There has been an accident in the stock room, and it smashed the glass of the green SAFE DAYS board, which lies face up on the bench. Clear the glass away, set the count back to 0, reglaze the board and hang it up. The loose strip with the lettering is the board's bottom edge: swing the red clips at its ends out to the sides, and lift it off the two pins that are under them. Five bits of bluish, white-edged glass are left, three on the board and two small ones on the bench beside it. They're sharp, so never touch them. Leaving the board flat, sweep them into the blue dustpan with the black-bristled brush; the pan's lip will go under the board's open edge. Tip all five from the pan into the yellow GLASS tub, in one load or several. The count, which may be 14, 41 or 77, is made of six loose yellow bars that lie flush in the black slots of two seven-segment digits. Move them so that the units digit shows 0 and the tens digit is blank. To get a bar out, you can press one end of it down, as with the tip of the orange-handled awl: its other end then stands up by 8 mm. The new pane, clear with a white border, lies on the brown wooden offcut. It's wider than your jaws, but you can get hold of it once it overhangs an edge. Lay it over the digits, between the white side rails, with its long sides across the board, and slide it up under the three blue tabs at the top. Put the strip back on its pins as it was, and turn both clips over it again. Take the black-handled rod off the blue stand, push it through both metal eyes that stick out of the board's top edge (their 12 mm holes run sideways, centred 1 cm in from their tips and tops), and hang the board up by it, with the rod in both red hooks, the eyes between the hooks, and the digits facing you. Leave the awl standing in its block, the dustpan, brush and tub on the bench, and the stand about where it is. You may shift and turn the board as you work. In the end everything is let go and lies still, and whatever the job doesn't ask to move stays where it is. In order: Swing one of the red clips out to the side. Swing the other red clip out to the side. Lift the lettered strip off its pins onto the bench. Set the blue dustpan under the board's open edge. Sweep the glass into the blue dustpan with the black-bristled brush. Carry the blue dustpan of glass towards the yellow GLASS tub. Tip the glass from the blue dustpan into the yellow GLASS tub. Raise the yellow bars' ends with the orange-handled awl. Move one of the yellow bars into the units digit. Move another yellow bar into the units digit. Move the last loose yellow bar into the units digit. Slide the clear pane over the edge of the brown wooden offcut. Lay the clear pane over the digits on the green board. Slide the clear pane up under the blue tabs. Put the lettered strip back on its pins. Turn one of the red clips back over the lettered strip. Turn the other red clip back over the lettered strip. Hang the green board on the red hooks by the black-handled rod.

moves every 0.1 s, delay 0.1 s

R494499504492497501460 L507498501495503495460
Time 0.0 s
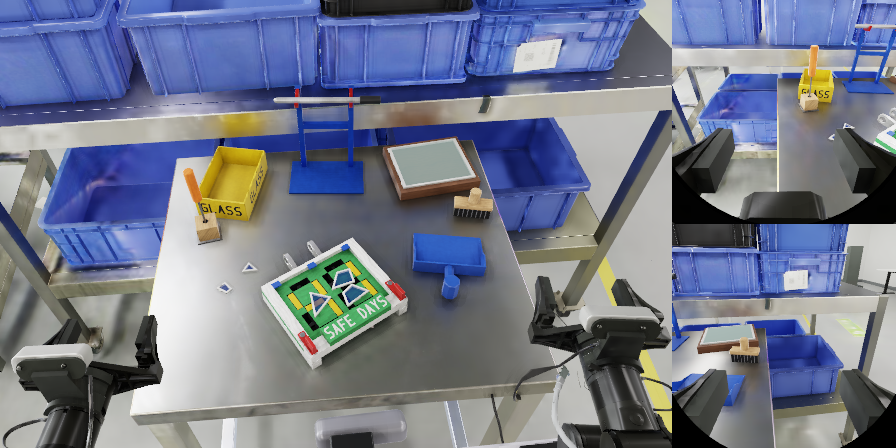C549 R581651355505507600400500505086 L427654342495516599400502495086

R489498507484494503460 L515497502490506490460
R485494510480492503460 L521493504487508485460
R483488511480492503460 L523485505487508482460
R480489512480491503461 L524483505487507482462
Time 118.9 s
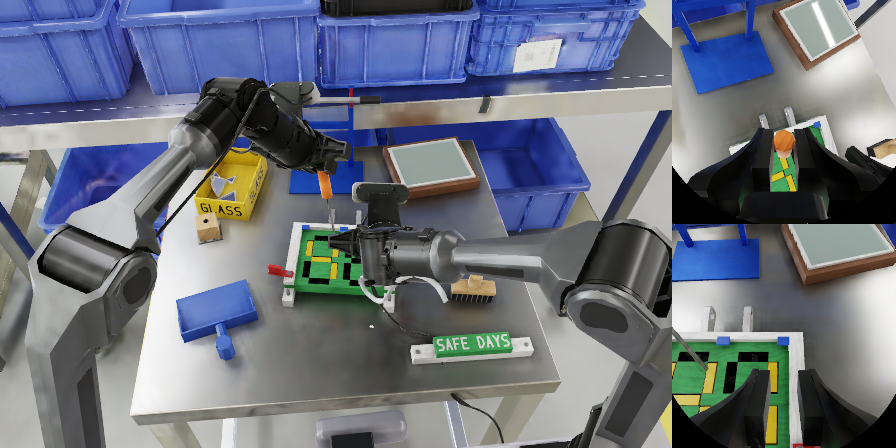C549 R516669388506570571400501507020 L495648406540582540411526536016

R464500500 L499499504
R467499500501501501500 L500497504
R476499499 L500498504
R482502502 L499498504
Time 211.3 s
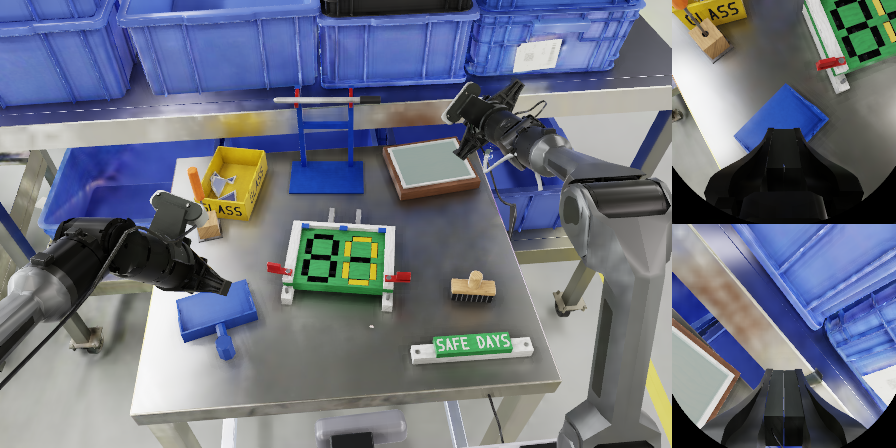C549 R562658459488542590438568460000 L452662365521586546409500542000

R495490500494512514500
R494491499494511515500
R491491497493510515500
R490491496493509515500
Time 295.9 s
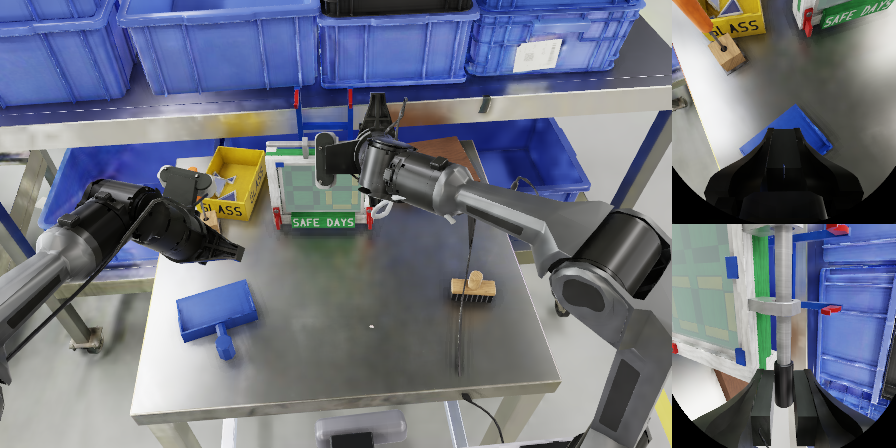C549 R513640413498554584499584446013 L453659373514588545405500530000

hold
hold
hold
hold
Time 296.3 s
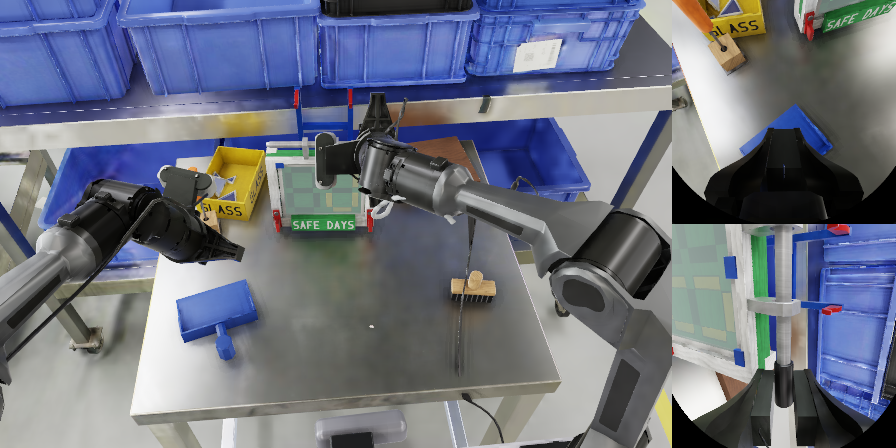C549 R514640413498554584499584446013 L453659373514588545405500530000

hold
hold
hold
hold
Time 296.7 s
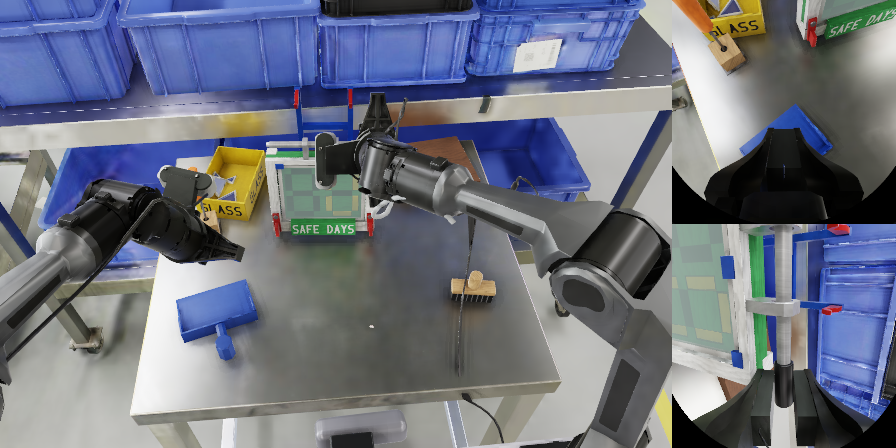C549 R514640413498554584499584446013 L453659373514588545405500530000

hold
hold
R502502508501501499490
R504504517
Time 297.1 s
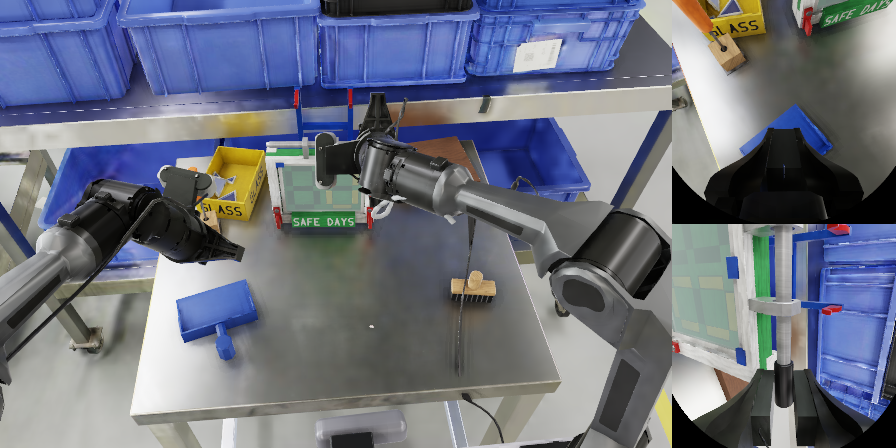C549 R514640414498554584499584446013 L453659373514588545405500530000

R503502522503501499490
R501500524504500500490
R499497524504499501490
R499494524504499502490
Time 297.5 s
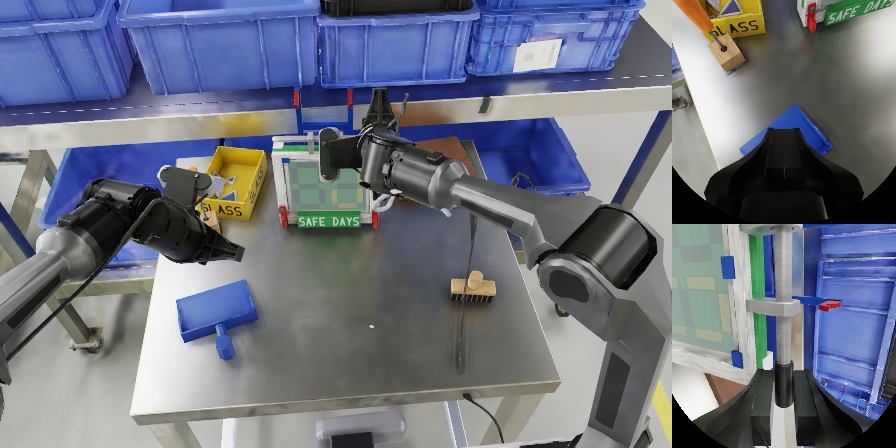C549 R515641420500552585500585448013 L453659373514588545405500530000

R498494517503499502490
R497494514503499501490
R496494513503498501490
R496494514503498501490
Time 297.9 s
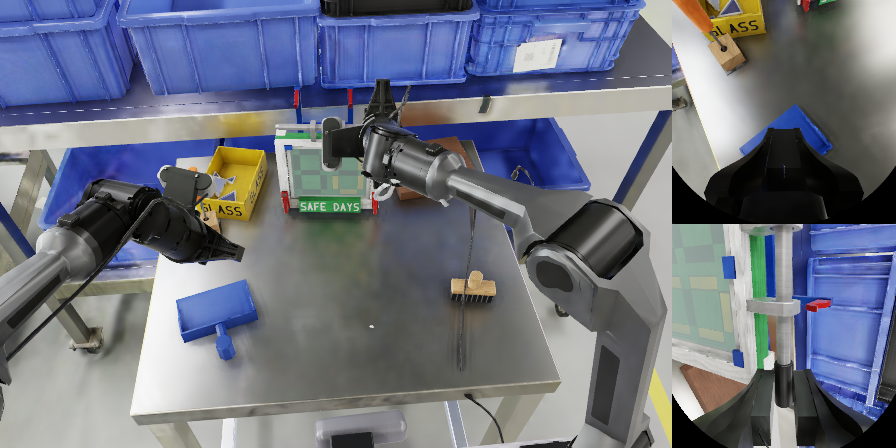C549 R516641425500550586498586450013 L453659373514588545405500530000

R496494511503498501490
R497494510503499500490
R497495510503499500490
R497495510503499500490
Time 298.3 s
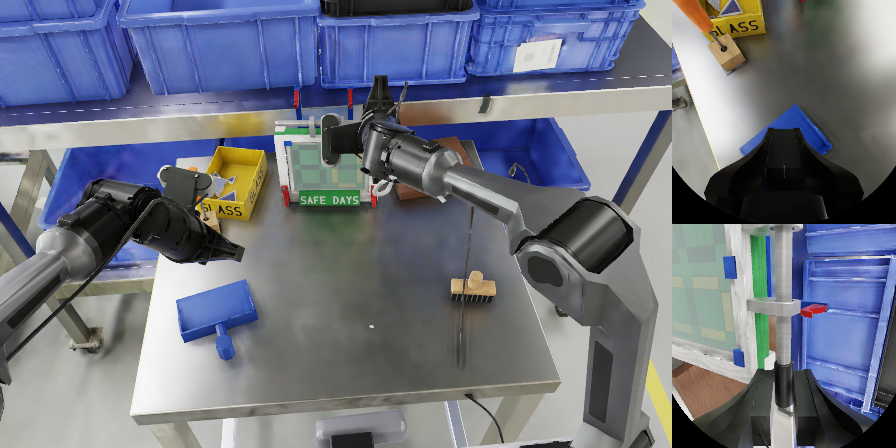C549 R516641429500549587500587451013 L453659373514588545405500530000

R496496510503498501490
R495495509503498501490
R496494506
R497495503
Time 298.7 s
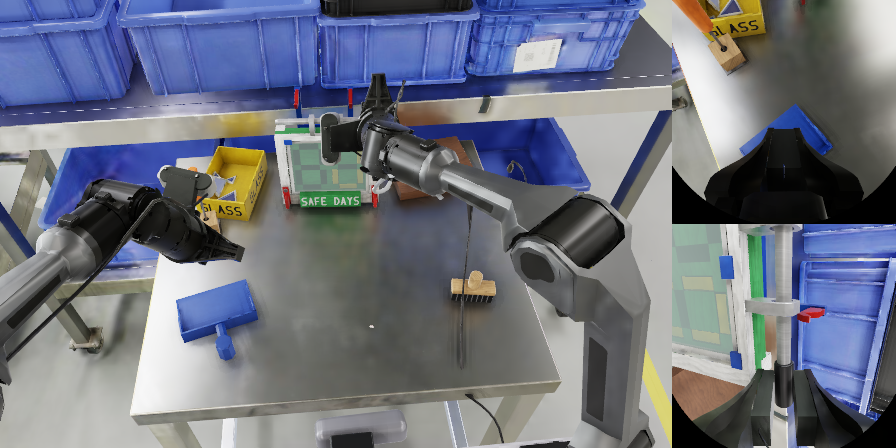C549 R515641431499547588502588453013 L453659373514588545405500530000

R498495502
R498495501
R498495501
R498496501
R499496501
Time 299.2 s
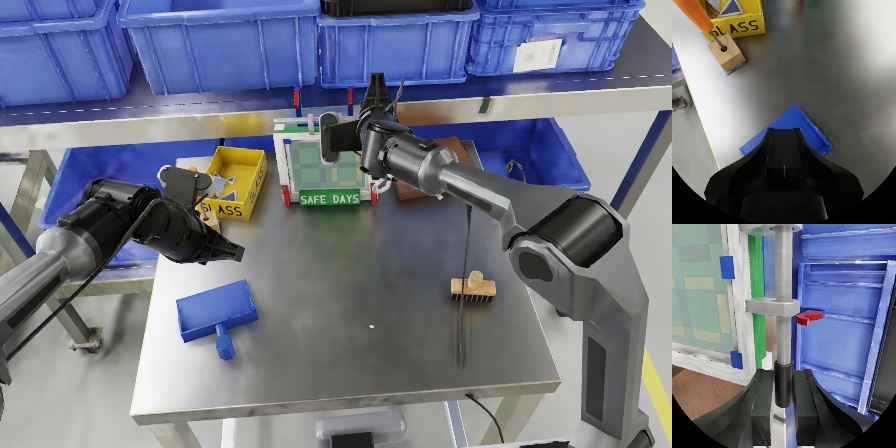C549 R515641432499546589502589454013 L453659373514588545405500530000

R499497500
hold
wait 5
R498501506499500501490
R496503512
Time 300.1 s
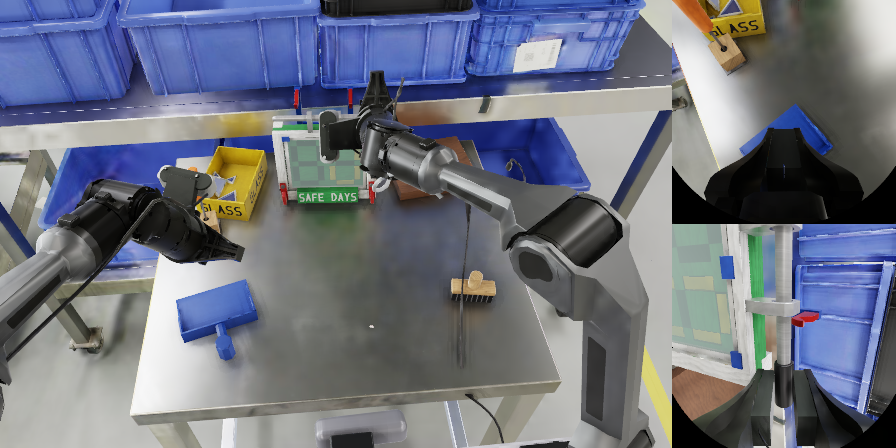C549 R514640432498546589501589454013 L453659373514588545405500530000

R496501516499499502490
R497502516
R498498514500498501490
R497494513
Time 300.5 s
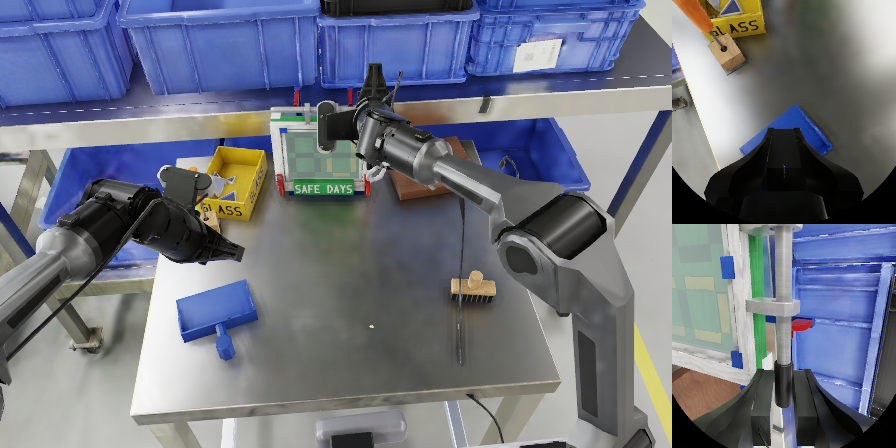C549 R513640437498546589499589454013 L453659373514588545405500530000

R495490513501497502490
R493489512502496502490
R492490512502496503490
R492491513502496503490
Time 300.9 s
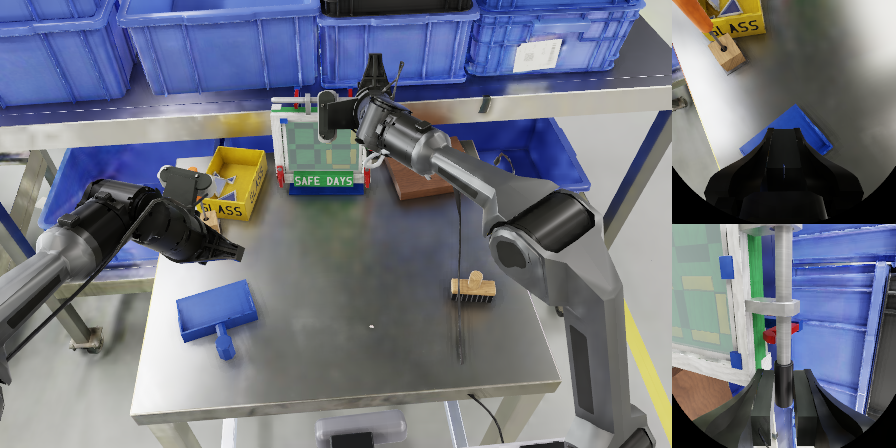C549 R513639442497546589498589454013 L453659373514588545405500530000

R492498509501496501490
R493504504501496500490
R493502501501497500490
R494503500501497500490
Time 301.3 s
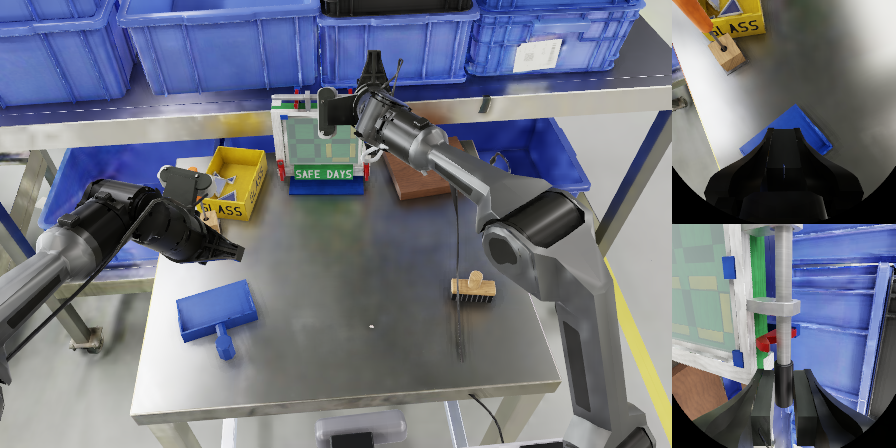C549 R513640444497546589499589454013 L453659373514588545405500530000

R495503499500498500490
R496504499500499500490
R497505499500499499490
R499507499
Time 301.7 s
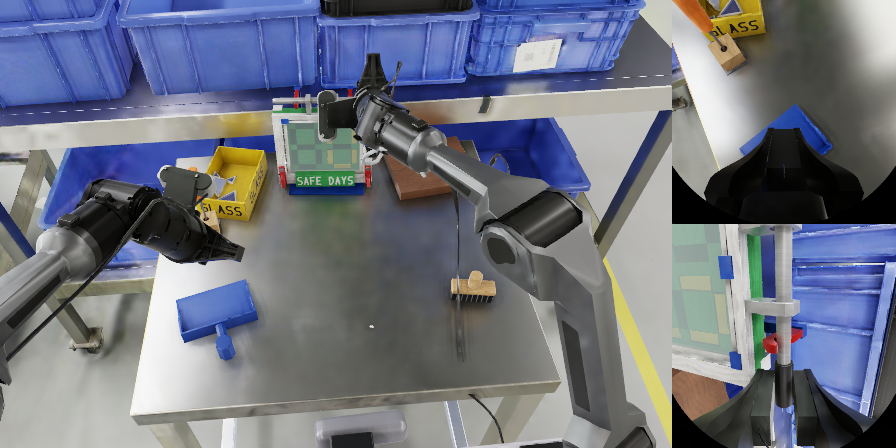C549 R513641445497546589500589454013 L453659373514588545405500530000

R500509499499500498490
R500509498
R500509498
R499509498
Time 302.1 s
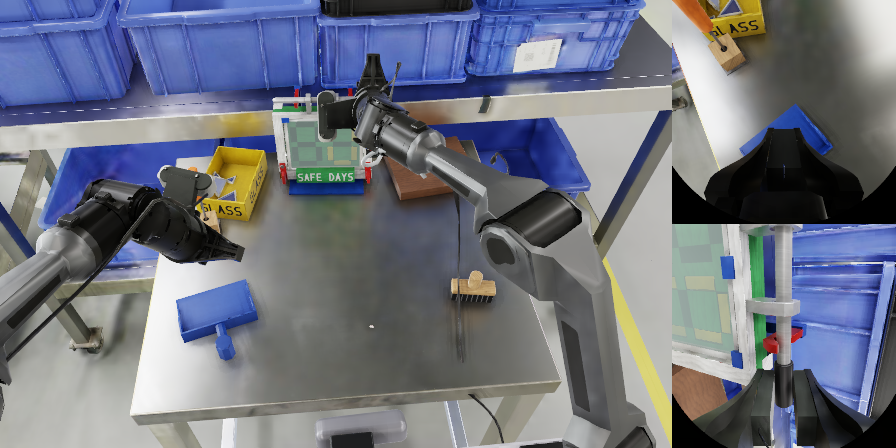C549 R513641445498545589500589455013 L453659373514588545405500530000

R499508498
R500508498
R500508498
R500508498
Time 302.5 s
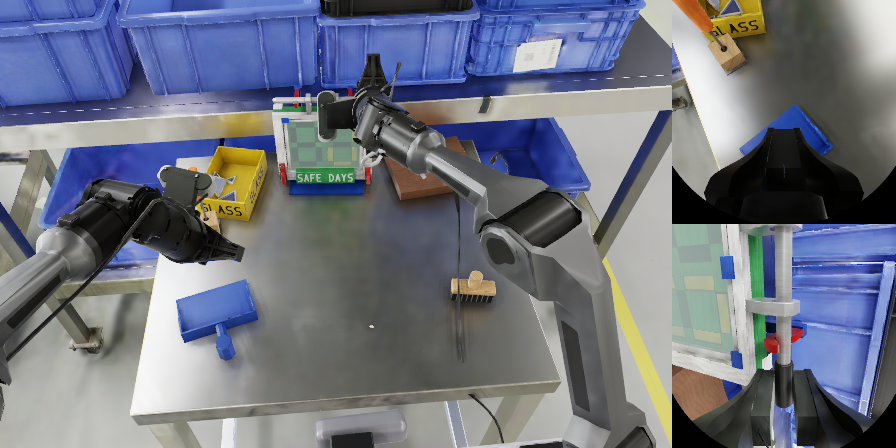C549 R513641445498545589500589455013 L453659373514588545405500530000

R500507499
R500506500
R500506500
R500505500
